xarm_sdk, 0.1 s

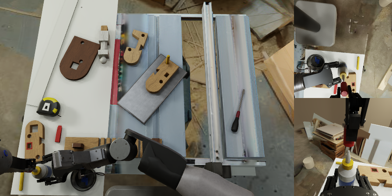R 236 340 55, -22 94 -26, 97 23 0, 42. L 235 342 166, 0 1 -100, -12 99 1, 18. Camera 172 32 909, 33 0 -95, 1 -100 0
right.set_servo_cartesian([235.7, 339.9, 54.8, 179.8, -75.0, 103.3])
right.set_gripper_position(507)
left.set_servo_cartesian([235.2, 342.0, 166.1, 179.6, 0.3, -173.0])
left.set_gripper_position(218)

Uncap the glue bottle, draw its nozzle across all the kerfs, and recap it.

right.set_servo_cartesian([235.5, 340.0, 54.8, 179.8, -75.0, 103.2])
right.set_gripper_position(0)
left.set_servo_cartesian([237.1, 341.0, 158.2, 179.7, 0.2, -173.0])
left.set_gripper_position(0)
